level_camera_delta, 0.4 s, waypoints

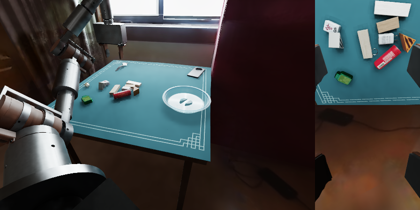R 728 803 61, 48 69 55, 77 -2 -64, 72. L -223 247 770, 0 100 1, 95 1 -31, 72. Base. Head 41 37. Camera 439, -1 59 81, 100 1 0

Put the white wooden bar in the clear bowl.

R500500500 L516530515500553499500
